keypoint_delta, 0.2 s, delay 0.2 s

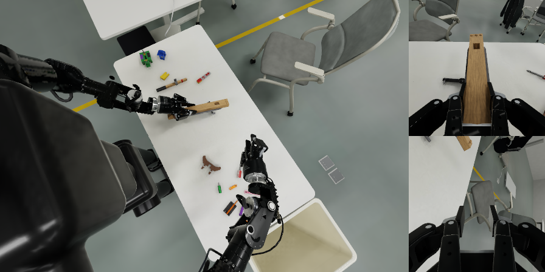R 178 612 131, 10 49 87, 36 -83 43, 35. L -52 711 302, 88 47 8, 20 -21 -96, 35. Camera 846, 0 97 23, 100 0 0

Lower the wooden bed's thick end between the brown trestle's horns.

R470492502472501497456509501 L516462470499491484511495457
